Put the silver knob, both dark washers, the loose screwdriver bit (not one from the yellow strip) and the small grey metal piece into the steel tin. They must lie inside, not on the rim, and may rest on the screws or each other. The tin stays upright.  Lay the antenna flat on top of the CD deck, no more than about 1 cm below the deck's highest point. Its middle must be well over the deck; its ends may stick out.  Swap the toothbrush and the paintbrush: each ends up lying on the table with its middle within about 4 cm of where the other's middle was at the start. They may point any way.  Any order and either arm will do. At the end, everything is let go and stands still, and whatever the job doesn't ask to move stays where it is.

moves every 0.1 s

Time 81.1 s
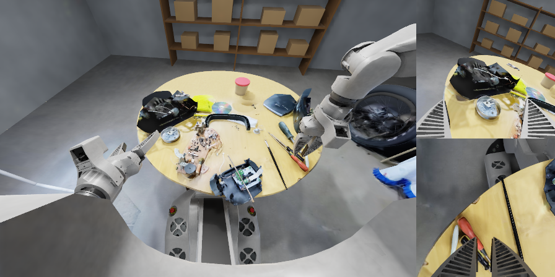C550 R589629331500600499402500518022e630521268 L441604330501538593594467512119e455560167 E500550

R553504524501512500500
R545508517500509500500
R530509509499505500500
R520506505499503500500
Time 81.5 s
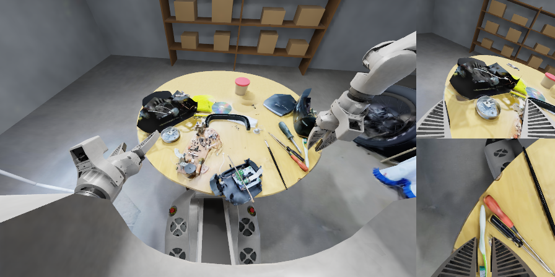C550 R605631338500600500404500529022e630521268 L441604330501538593594467512119e455560167 E500550

R509503501
R503501500e500494502
Re500494502
R500498503
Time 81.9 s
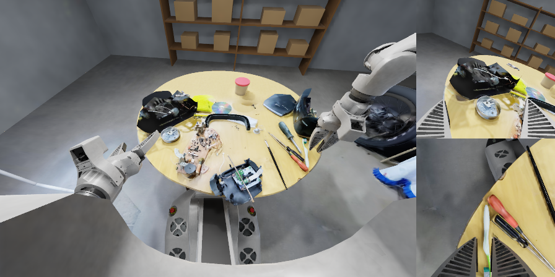C550 R607632338500600499405500530022e630520268 L441604330501538593594467512119e455560167 E500550

R500499503
hold
hold
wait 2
R500507500
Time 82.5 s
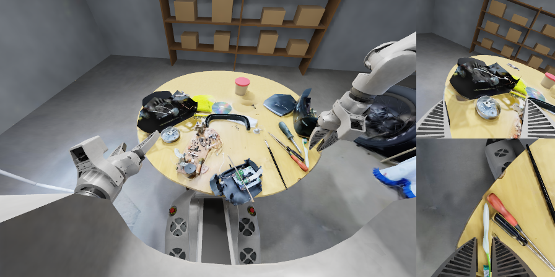C550 R607632339500600500405500530022e630520269 L441604330501538593594467512119e455560167 E500550

R500513500
R500520499
R500524499500499500500
R500522499
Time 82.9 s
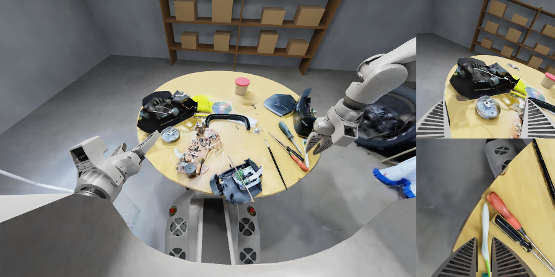C550 R606639339500600500404499529022e629521270 L441604330501538593594467512119e455560167 E500550

R500517499e498497507
R501512499e498495506
R502508500
R501504502
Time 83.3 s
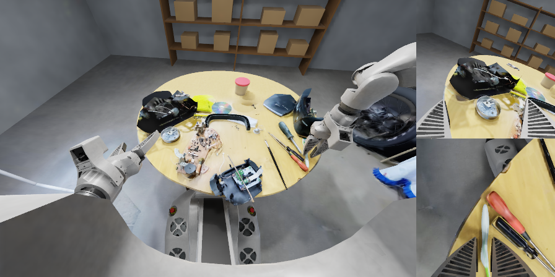C550 R606643339499600500404499529022e629520272 L441604330501538593594467512119e455560167 E500550

R501505500
R501504499
R501504499
R501502500500500500495
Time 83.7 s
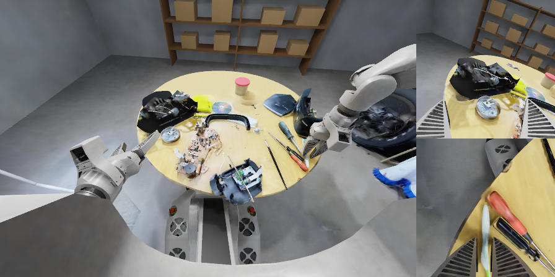C550 R606645339500600500404500529021e629521272 L441604330501538593594467512119e455560167 E500550

R501501500500500500495
R501501500500500500495
R500501499500500500495
R500500499500500500495
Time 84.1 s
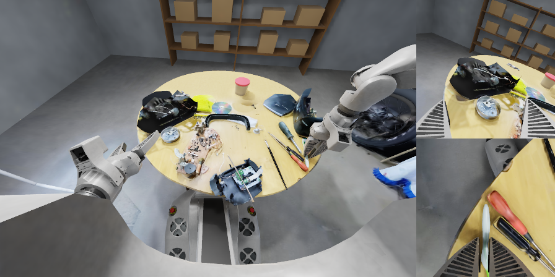C550 R606645339499600500404499529013e629521272 L441604330501538593594467512119e455560167 E500550

R500500500500500500495
R501500500500500499495
R501500500500500499495
R500500500500500500495
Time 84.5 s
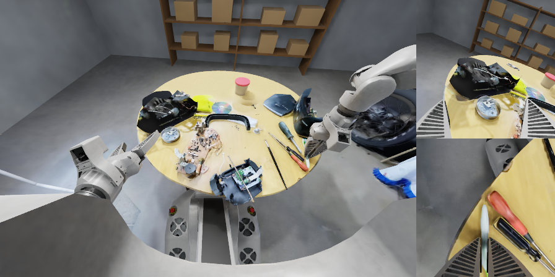C550 R606645339500600500404500529009e629521272 L441604330501538593594467512119e455560167 E500550

R500500500500500500495
R500500500500500500508
R502498496
R504496491
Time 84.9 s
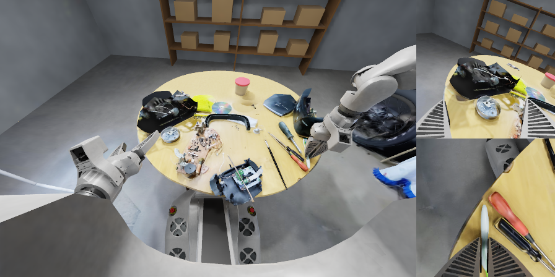C550 R607645338500600500404500529009e629521271 L441604330501538593594467512119e455560167 E500550

R504494488
R504492488
R502485493
R500479498
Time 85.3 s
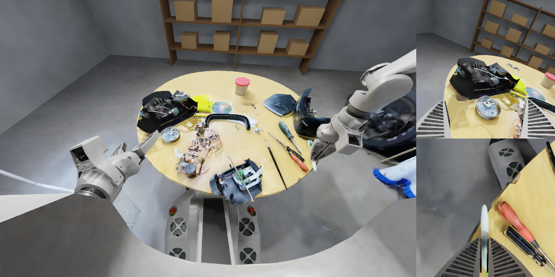C550 R609640334501600500404501529009e630522265 L441604330501538593594467512119e455560167 E500550

R497479500
R497482500
R497490500
R498496500
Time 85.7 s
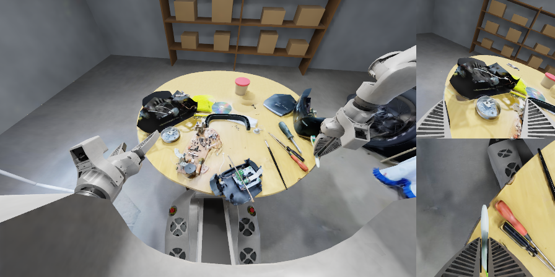C550 R609635334500600501404500529009e631522263 L441604330501538593594467512119e455560167 E500550

R498500499
R498500499
R498500499
R498500499
hold
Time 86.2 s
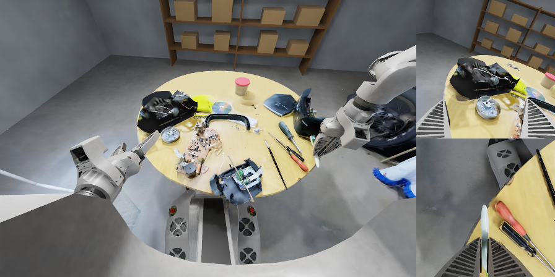C550 R609635334500600500404500529009e631522263 L441604330501538593594467512119e455560167 E500550

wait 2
R494498498500499500500
R488496497500497500500
R472493496500492500500
R460491494500487500500
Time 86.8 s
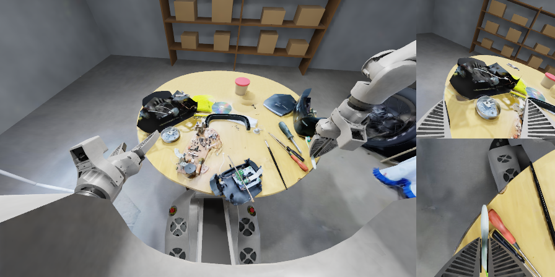C550 R601633331500600499402500521009e630521265 L441604330501538593594467512119e455560167 E500550

R451493493500482500500
R447497492501479500500
R453504491500483500500
R462507492500488500500
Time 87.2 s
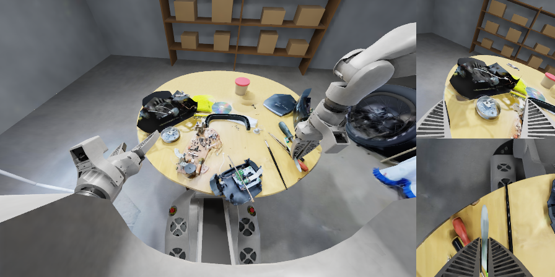C550 R582632328500600500400500497009e629516272 L441604330501538593594467512119e455560167 E500550

R477518496500494500500
R488528499
R496528499
R499523500
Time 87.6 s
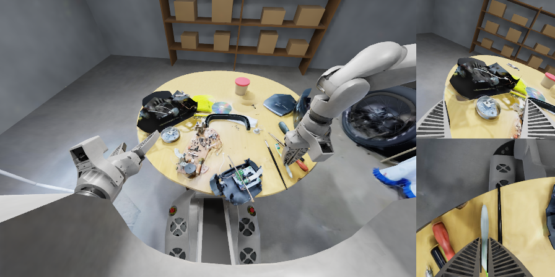C550 R577641326500600499400500493009e627517276 L441604330501538593594467512119e455560167 E500550

R499515502
R499510503
R500505504
R500502504
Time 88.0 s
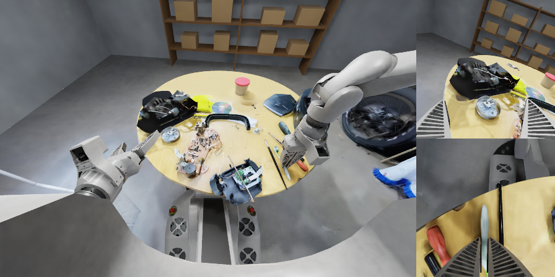C550 R577645326500600499400500493009e627518278 L441604330501538593594467512119e455560167 E500550

R500500504
R500500504
R500500504
R500500504
R499500503
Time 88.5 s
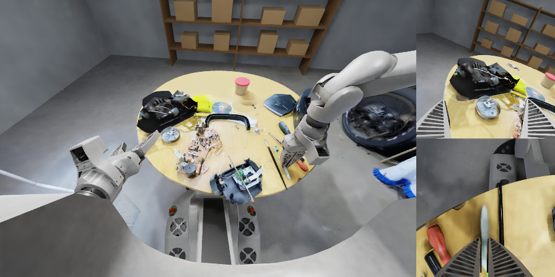C550 R577645326500600499400500493009e627518278 L441604330501538593594467512119e455560167 E500550

R499500502
hold
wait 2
R500500500500500500514
R500500500500500500512
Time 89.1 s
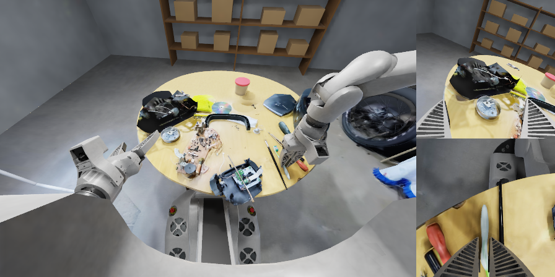C550 R577645327500600500400500493017e627518278 L441604330501538593594467512119e455560167 E500550

R500500500500500500507
hold
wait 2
R499490501
R498481502
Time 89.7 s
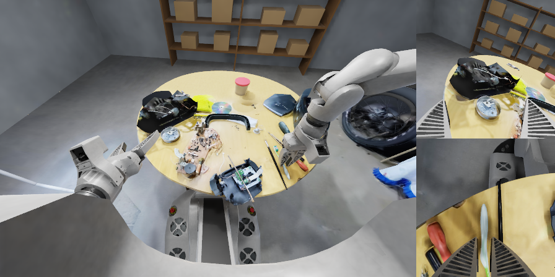C550 R577643327500600500400500493020e626517278 L441604330501538593594467512119e455560167 E500550

R489473511500499500500
R480469520500498500500
R483476520
R489485513
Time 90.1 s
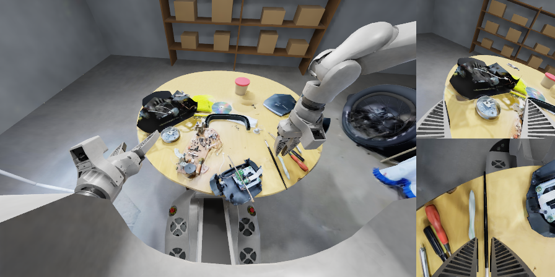C550 R570633333499600500400499492020e623512283 L441604330501538593594467512119e455560167 E500550

R496493506
R500498502
hold
hold
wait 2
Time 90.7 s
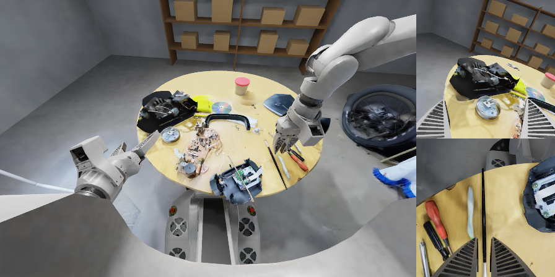C550 R569632335500600500400500492020e622511285 L441604330501538593594467512119e455560167 E500550

hold
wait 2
R500512499500499500500
R500521499
R500523500
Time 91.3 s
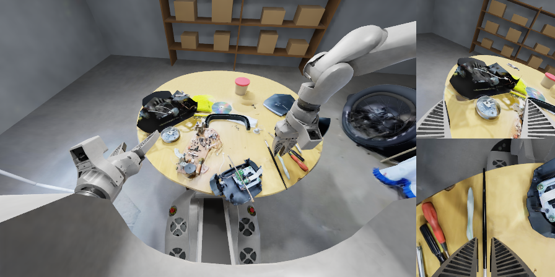C550 R569636334500600500400500491020e622513286 L441604330501538593594467512119e455560167 E500550

R500514501
R499512501
R499512503
R499512502
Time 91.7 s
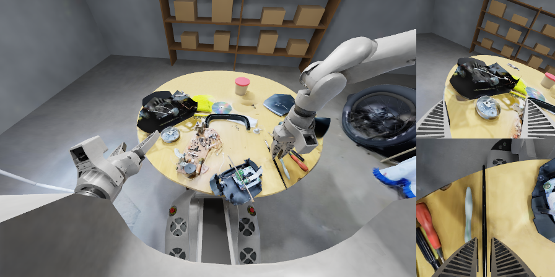C550 R569641334500600500400500491020e621515287 L441604330501538593594467512119e455560167 E500550

R500509502
R500507502
R499506502
R499506502
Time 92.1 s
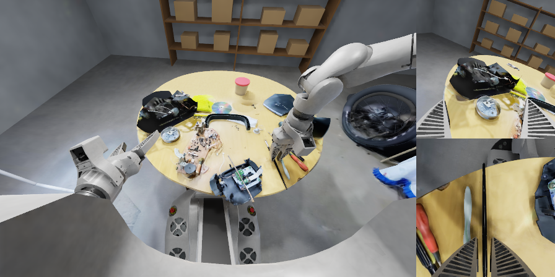C550 R569644333500600499400500491020e621516288 L441604330501538593594467512119e455560167 E500550

R499506503
R499506503
R500505503
R500503502500500500495
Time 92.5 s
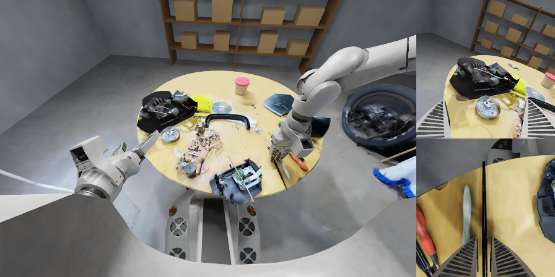C550 R569646334500600499400500491019e621517288 L441604330501538593594467512119e455560167 E500550

R499501503500500500495
R498500502501500500495
Re502504498
hold
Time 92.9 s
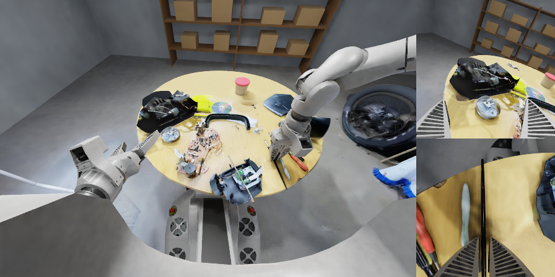C550 R569646334500600500400500491014e621517289 L441604330501538593594467512119e455560167 E500550

hold
R501501500500499500495
R501501500500499500495
R500500500500500500495
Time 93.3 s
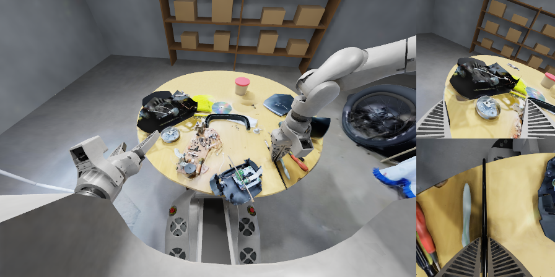C550 R569646334500600500400500490008e621517288 L441604330501538593594467512119e455560167 E500550

R500500500500500500495
R500500500500500500495
R500500500500500500495
R500500500500500500508
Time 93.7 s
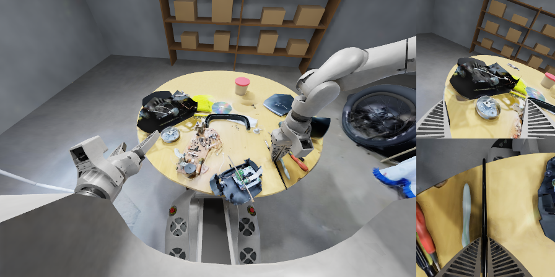C550 R569646334500600500400500491007e621517288 L441604330501538593594467512119e455560167 E500550

hold
hold
hold
hold
R500493500
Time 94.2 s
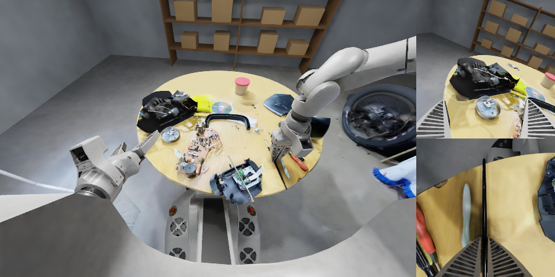C550 R569646334500600500400500491007e621517288 L441604330501538593594467512119e455560167 E500550

R500485500
R509473504
R519466507500499500500
R539471513500498500500
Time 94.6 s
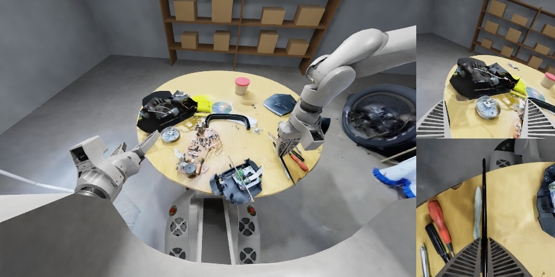C550 R575636335500600500401500488007e623515284 L441604330501538593594467512119e455560167 E500550

R553478518500497501500
R562489518500496501500e508511485
R563495518500496500500e506514491
R556506509499497500500
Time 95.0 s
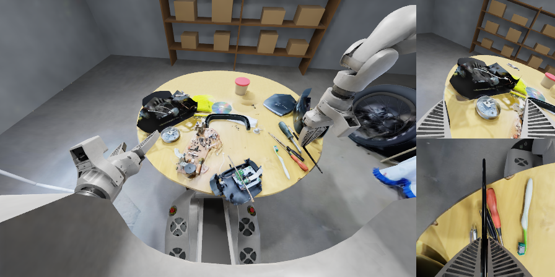C550 R599631344501600501402501481007e626517280 L441604330501538593594467512119e455560167 E500550

R547511507
R528521503
R514529500
R504528500e497503507
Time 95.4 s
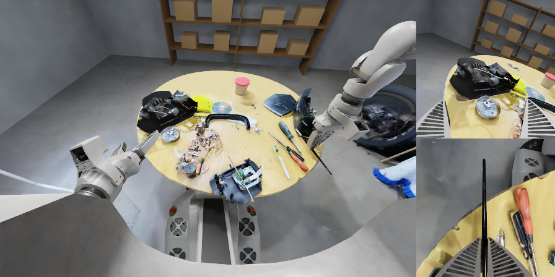C550 R610640345500600500402500481007e626521280 L441604330501538593594467512119e455560167 E500550

R500523501e497500507
R500513504
R500510502
R500506499
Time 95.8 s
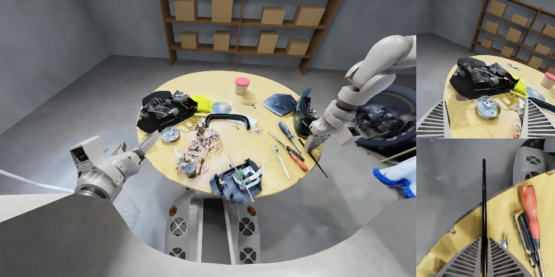C550 R610645346500600500402500481007e625522281 L441604330501538593594467512119e455560167 E500550

R500503499
hold
hold
R500501500499499500514
R500501500499499500511
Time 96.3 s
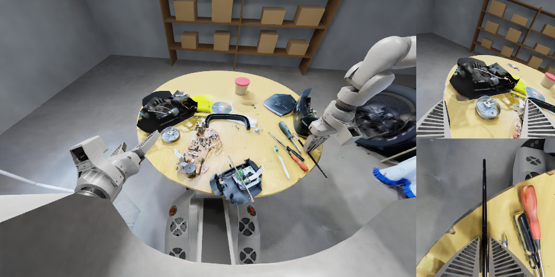C550 R610645346500600500402500480014e625522282 L441604330501538593594467512119e455560167 E500550

R500501500500500500507
hold
hold
hold
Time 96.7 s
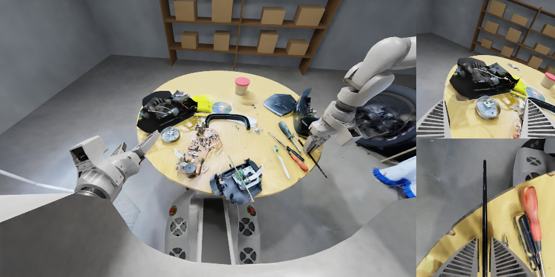C550 R610646345500600500402500480017e625522282 L441604330501538593594467512119e455560167 E500550

R500492501
R500485501
R497473502
R495465503
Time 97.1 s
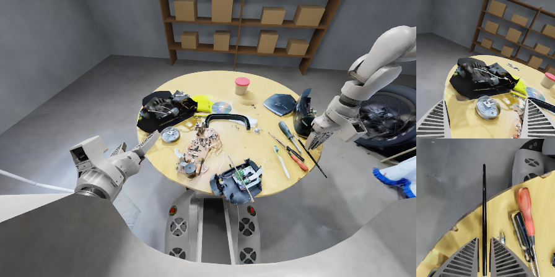C550 R609639345500600499402500481017e625519282 L441604330501538593594467512119e455560167 E500550

R482473512500503500516
R469484521501506501516
R458492531501510500510
R451497534500514499500e473487538
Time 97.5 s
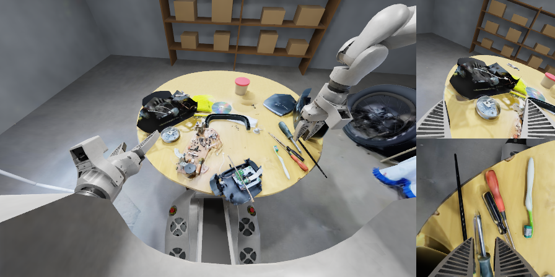C550 R595632354499600500400498493033e620515289 L441604330501538593594467512119e455560167 E500550

R448499536500517498500e469490539
R449500536500518498500
R449500534500517499500
R448500534500516499500
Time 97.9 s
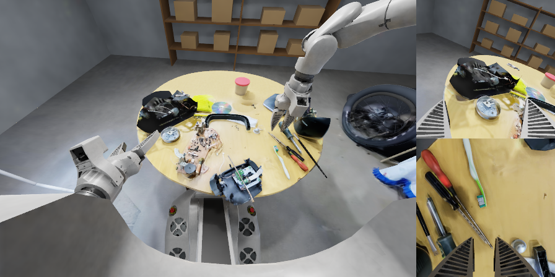C550 R574631367499600499402499519033e607513303 L441604330501538593594467512119e455560167 E500550

R455500529500512499500
R462501524500508499500
R474501516500505500500
R482502510e489510508
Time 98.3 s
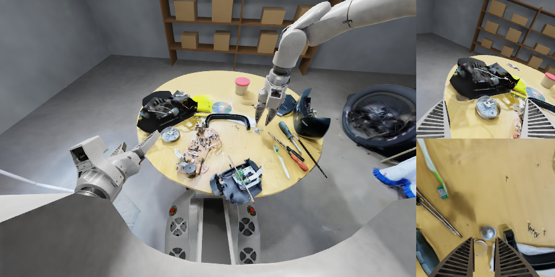C550 R560631376500600500405500530033e597515311 L441604330501538593594467512119e455560167 E500550

R492501505e496508503
R497502500
hold
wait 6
R500504500
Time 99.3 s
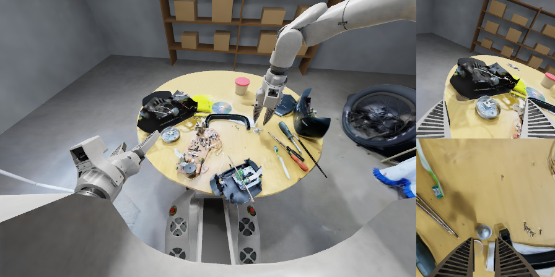C550 R559632377500600500405500530033e596517311 L441604330501538593594467512119e455560167 E500550

R500508501500501500500
R500517502
R500524502
R500522501
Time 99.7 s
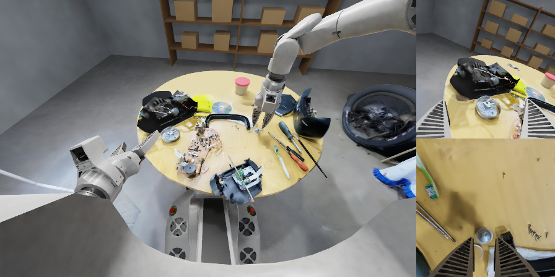C550 R559638377499600499405500531033e596520312 L441604330501538593594467512119e455560167 E500550

R500517501
R500512501
R500509501
R500506502
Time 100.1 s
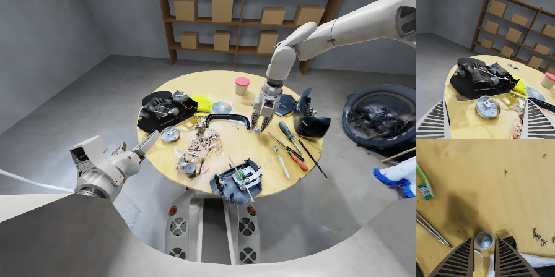C550 R559642376499600499405500531033e595523312 L441604330501538593594467512119e455560167 E500550

R500505502
R500504502
R501503502
R501501503501500499495
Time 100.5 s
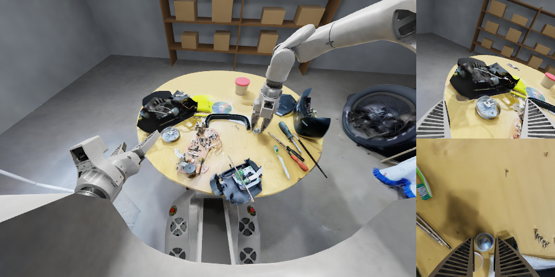C550 R559644376500600499405500532032e595524312 L441604330501538593594467512119e455560167 E500550

R500501502501500499495
R500500501500499500494
R502499502500499500494
R501500501500500500494
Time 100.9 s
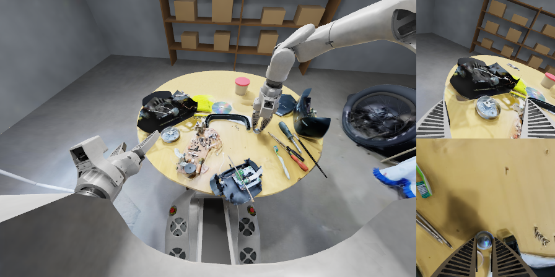C550 R559644377500600500405500531023e594524313 L441604330501538593594467512119e455560167 E500550

R499501500500500500494
R499501500500500500494
R500501500500500500494
R500501500500500500494
